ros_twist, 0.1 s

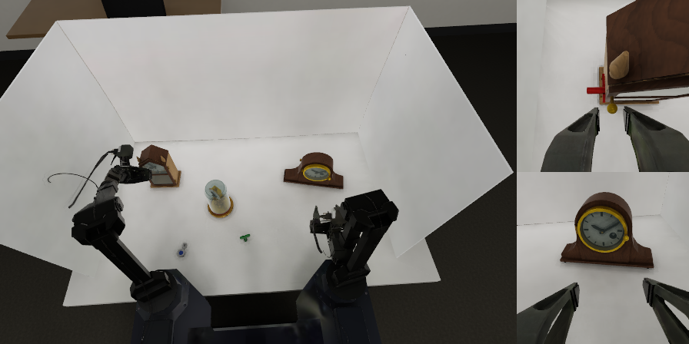R 252 -284 149, 95 -2 -33, -2 -100 0, 66. L 447 429 149, 57 -3 -82, -3 -100 1, 24. Camera -163 -31 1092, 53 -1 -85, -6 -100 -2

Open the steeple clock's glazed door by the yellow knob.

right_twist: {linear: {x: 0.000, y: 0.000, z: 0.000}, angular: {x: 0.00, y: 0.00, z: 0.00}}
right_gripper: {position: 0.066}
left_twist: {linear: {x: 0.016, y: 0.001, z: -0.020}, angular: {x: 0.00, y: 0.00, z: 0.00}}
left_gripper: {position: 0.023}
